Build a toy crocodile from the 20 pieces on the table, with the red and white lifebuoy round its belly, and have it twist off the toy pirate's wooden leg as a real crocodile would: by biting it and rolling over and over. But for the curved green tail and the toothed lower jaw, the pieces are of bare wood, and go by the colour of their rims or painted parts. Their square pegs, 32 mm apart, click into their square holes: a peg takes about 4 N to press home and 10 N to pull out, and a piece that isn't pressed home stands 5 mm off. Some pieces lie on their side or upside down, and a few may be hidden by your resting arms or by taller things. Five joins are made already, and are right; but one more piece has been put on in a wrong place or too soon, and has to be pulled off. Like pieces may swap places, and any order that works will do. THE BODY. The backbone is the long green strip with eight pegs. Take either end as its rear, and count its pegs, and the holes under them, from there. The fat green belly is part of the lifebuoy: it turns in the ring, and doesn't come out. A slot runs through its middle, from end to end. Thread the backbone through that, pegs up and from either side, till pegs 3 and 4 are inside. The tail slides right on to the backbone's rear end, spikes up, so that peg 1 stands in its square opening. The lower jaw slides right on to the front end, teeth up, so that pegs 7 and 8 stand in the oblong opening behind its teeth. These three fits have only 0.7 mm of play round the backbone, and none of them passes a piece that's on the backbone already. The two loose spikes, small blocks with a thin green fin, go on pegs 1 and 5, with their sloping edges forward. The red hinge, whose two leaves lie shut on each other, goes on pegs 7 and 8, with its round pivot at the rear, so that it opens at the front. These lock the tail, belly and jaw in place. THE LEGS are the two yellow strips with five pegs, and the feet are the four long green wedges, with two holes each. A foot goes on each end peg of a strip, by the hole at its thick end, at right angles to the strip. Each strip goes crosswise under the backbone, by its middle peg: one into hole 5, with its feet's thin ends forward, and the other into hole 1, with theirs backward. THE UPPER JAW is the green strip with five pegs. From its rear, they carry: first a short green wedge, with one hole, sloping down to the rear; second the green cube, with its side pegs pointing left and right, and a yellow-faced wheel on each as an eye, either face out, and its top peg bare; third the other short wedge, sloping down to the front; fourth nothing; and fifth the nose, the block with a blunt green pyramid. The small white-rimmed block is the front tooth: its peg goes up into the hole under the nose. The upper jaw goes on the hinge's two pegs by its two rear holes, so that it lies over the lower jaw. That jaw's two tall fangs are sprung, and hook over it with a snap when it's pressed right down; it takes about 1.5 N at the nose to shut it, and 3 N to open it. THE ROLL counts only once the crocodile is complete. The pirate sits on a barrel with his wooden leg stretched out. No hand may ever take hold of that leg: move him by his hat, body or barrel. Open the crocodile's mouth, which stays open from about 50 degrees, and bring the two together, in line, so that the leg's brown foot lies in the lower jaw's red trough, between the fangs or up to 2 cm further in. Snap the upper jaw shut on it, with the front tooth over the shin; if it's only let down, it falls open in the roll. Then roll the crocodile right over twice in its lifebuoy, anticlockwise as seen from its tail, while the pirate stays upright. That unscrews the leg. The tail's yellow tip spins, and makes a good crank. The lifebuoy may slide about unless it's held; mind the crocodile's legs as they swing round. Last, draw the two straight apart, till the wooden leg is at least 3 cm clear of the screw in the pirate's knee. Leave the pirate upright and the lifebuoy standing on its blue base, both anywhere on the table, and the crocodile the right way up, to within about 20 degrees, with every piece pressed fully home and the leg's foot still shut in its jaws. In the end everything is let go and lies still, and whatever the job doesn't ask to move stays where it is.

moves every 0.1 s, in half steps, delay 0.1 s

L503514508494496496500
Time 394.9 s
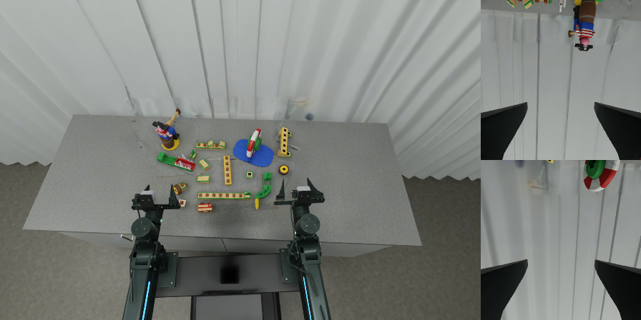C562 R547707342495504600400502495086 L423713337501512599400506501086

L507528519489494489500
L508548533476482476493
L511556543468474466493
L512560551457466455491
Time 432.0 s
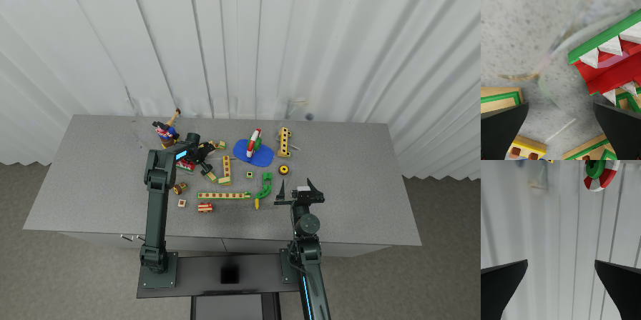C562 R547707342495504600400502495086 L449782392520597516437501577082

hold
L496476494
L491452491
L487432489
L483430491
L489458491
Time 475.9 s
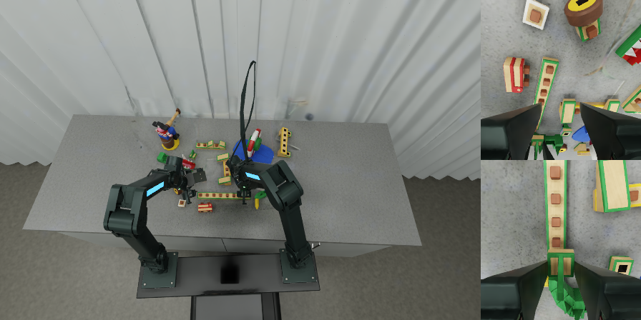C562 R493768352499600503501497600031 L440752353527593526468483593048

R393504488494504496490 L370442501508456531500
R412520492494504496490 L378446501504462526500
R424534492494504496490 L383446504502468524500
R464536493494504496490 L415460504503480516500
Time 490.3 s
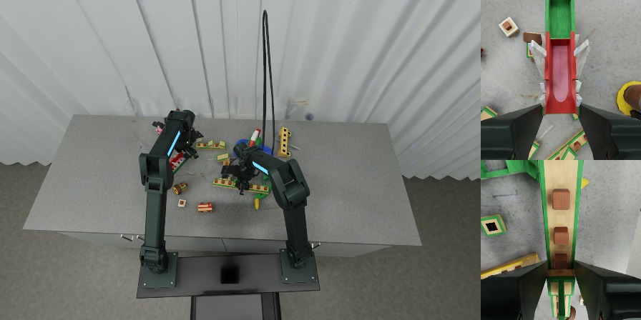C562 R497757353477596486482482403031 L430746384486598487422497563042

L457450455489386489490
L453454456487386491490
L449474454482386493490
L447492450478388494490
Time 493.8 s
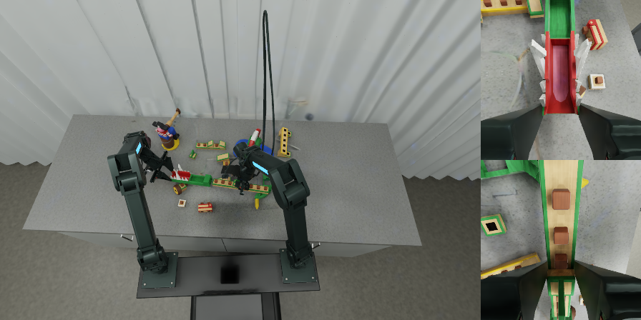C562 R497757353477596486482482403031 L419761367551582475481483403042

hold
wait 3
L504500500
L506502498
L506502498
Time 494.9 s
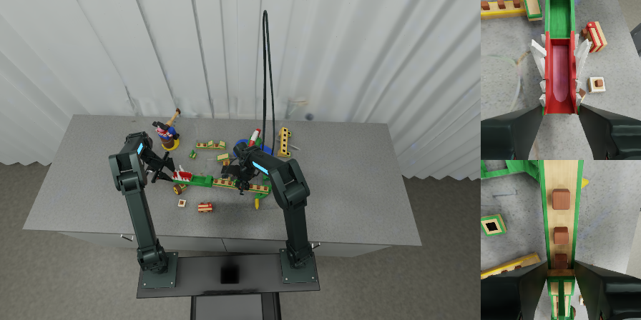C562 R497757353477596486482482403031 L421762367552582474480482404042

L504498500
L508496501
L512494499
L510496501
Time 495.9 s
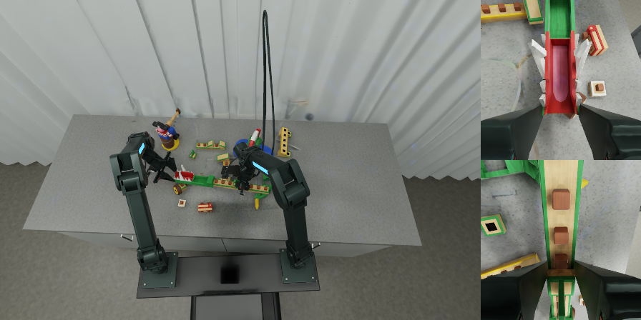C562 R497757353477596486482482403031 L423761366552582475481483403042

L516498497
L512498497
L512498499
L512498499
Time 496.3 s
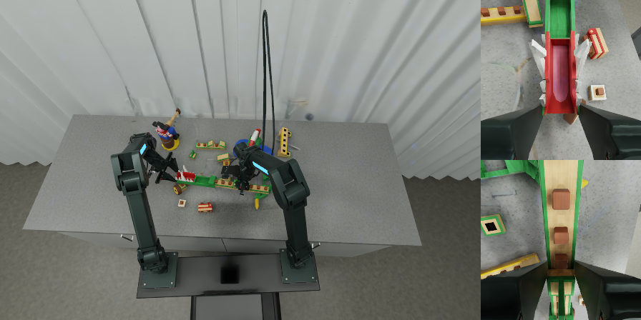C562 R497757353477596486483482403031 L425761366552582475481483403042

L516498497
L516498497
L516498497
L516498497
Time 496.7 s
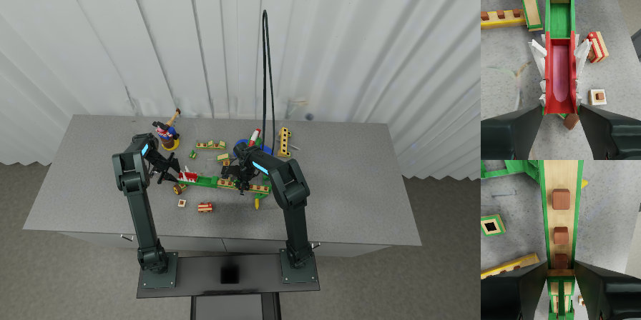C562 R497757353477596486483482403031 L428761365552582475481483403042

L514498499
L514498499
L516498497
L516498497
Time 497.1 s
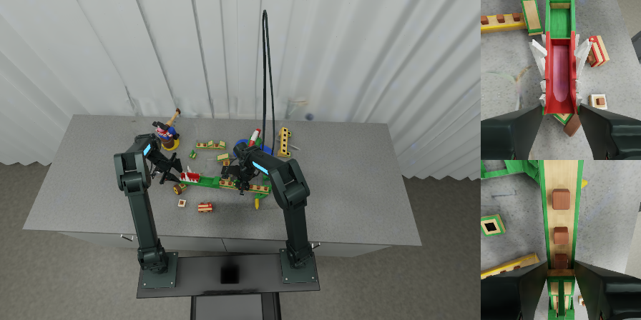C562 R497757353477596486483481403031 L430761365552582475481483403042

L516498497
L516498497
L518498497
L514498497
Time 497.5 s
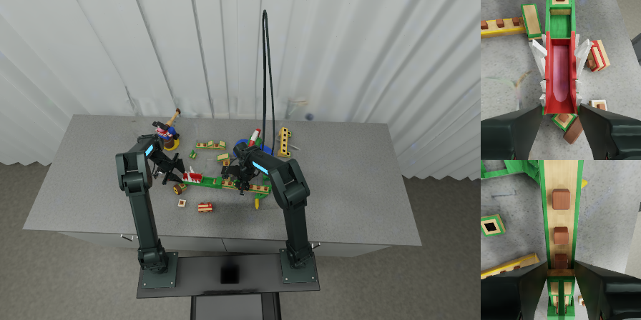C562 R497757353477596486483481403031 L433761364552582475481483403042

L514498497
L514498497
L518498497
L518498497
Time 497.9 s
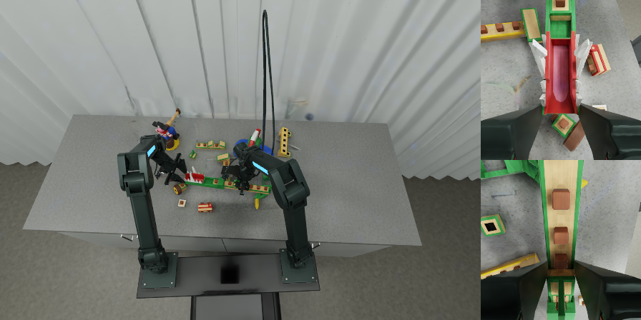C562 R497757353477596486483482403031 L436760364552582475481483403042

L518498497
L516498497
L514498497
L514498497
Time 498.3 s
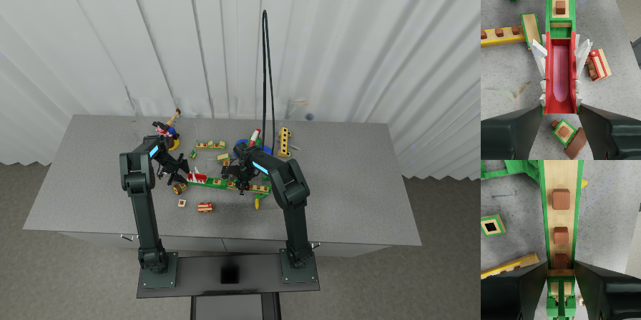C562 R497757353477596486482482403031 L438760364551582475481483403042

L516498497
L518498497
L518498497
L518498495
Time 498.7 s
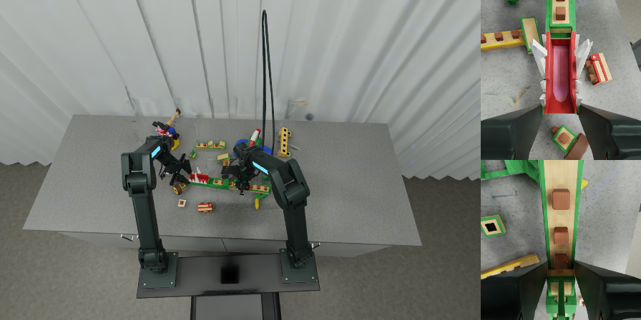C562 R497757353478596486482482403031 L441760363551582475481483403042

L516498495
R496498500 L516498497500498498490
R494498502 L516496497
R494498502502500504490 L518496497500500496490
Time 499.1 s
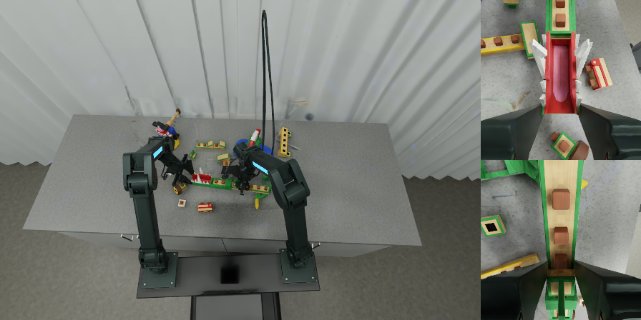C562 R497757353478596486482482403031 L443760362552582475482483403042

R494498502 L514496499
R494498500 L510498497
R494498500 L508496497
R494498502 L508496499
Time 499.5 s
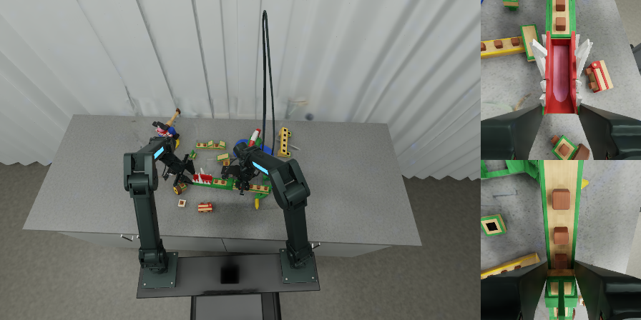C562 R497757353477596486482482403031 L445760362552582476482483403042

R492498501 L508496499
R492498501 L508496499
R494498502 L506496498
R494498502 L506498498
R494498502 L506498498
R494498502 L506496500
R494498502 L506498500
R494498502 L506498498
R494498502 L506498498
R494498502 L504498500
R494498500 L504498500
R496500502 L504498500
R496500502 L504498498
R496500502 L504498498
R496500502 L504498498
R496500502 L504498498
R500500500500500500490 L500500500500500500490
R504502496500500498490 L498500502502498502490
R504502496 L498500502502500502518
R504502498 L498502502500500502518
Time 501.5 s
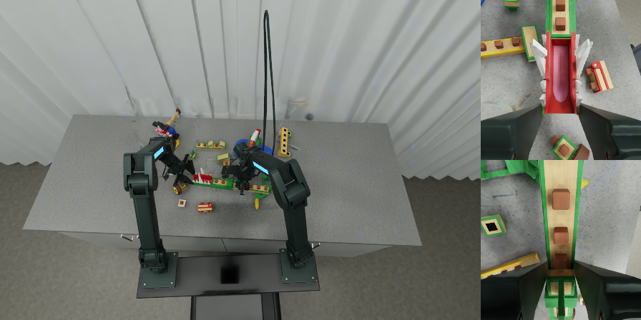C562 R497757353476596487482482403031 L446759362554581476482484403045

R508502497 L492506503502500506514
R525506490495500488490 L467516508503500516500
R529506488495500486490 L463520507505500518500
R529508488495500486490 L468518506503502518500
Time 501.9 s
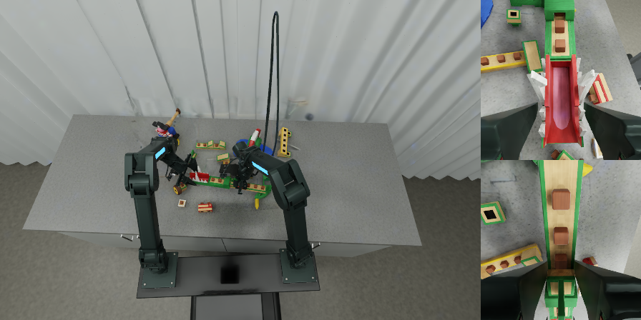C562 R494756354472595488484483403031 L448758362557579476482484403058

R527508492497500486490 L478514502503502514500
R518506495499500492490 L486508501501502508500
R510504497 L492504501
R504502496 L496502500
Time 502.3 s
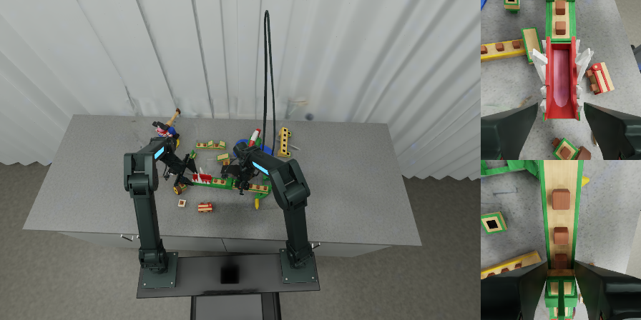C562 R497757353477596487482482403031 L445760363552582477482484403058

hold
hold
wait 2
L492490503
L486478505
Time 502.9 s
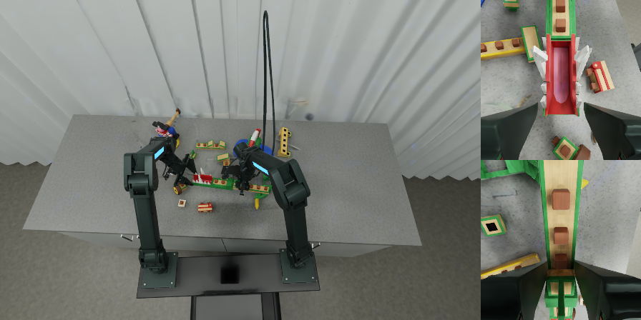C562 R497757353477596487482482403031 L445759363552582477482484403058

L467454510506502506500
L453434513513506513500
L434428501536514531500
L421436486551520544500
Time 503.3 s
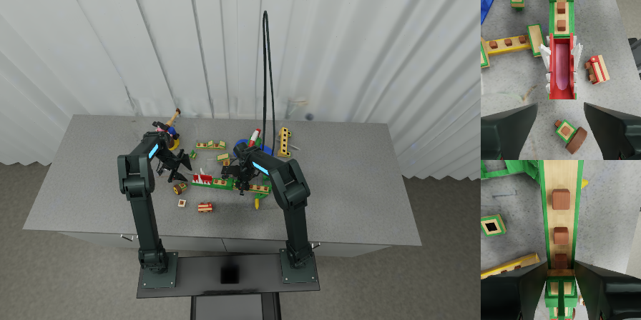C562 R497757353477596487482482403031 L438751365546587481481489402058

R492506522502496500490 L417454478560522553500
R483512541504494500490 L417466480564522553500
R468528580512482503490 L416472476562522553500
R458538603516474503490 L413468480560522551500
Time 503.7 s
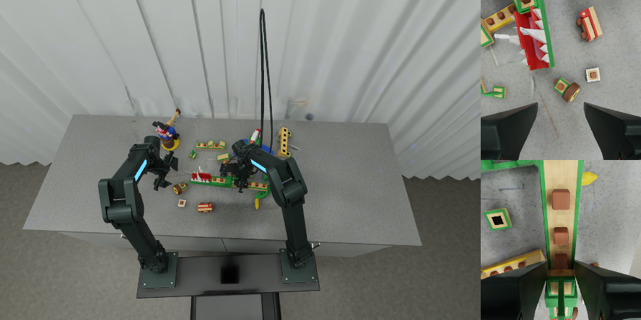C562 R494759360477597488487485402031 L422742356514598514466518408058

R456546615520468503490 L431474489545516537500
R458546611520468503490 L450478496530512524500
R468550586514474503490 L476486504517508511500
R477554563510480501490 L489492507510506507500
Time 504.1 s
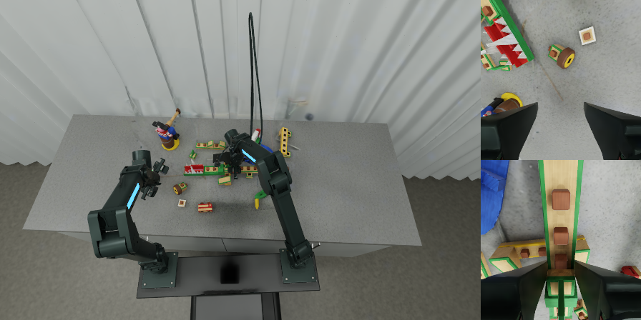C562 R485767381475597497505498400031 L412739352500595532456529415058

R490546529504490500490 L497494510506504502500
R499538510 L497496510
R502520502 L497494510
R500512502 L499494510
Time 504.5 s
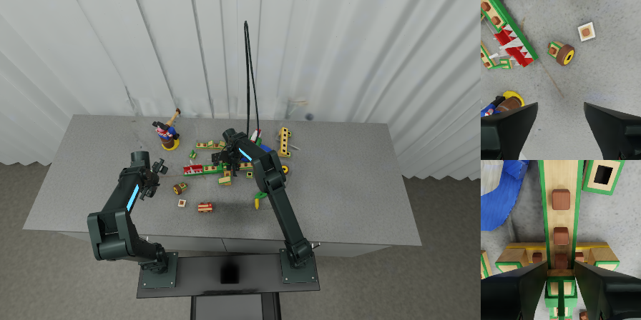C562 R484773384476597497510499400031 L412739353499594533454529416059

R500510502 L499494508
R500508502 L500496506
R500508502 L500498504
R500508502
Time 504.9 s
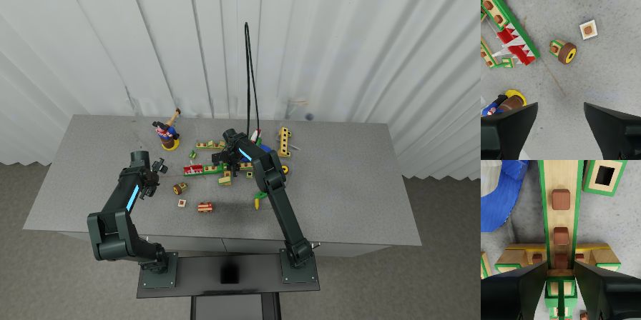C562 R484773384476597497509499400031 L412738354499594534454530416059

R500506502
hold
hold
hold
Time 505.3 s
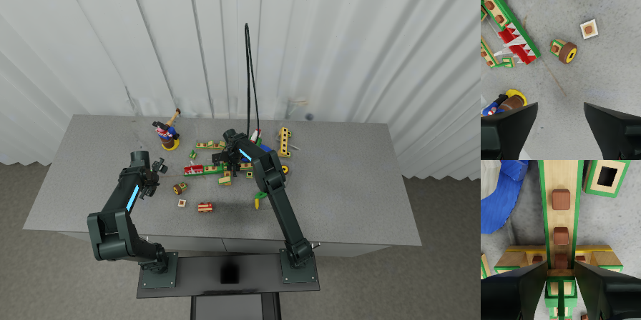C562 R484774385476597497509499400031 L412738354499594535454530417059

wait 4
R502502500
R504506502
R504506502
R504506500
hold
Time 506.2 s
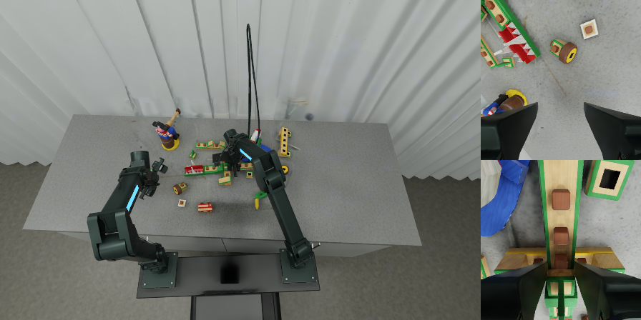C562 R484775385475597497509499400031 L412738354499594535454530417059

R500502500
R500506498
R500508498
R500508498
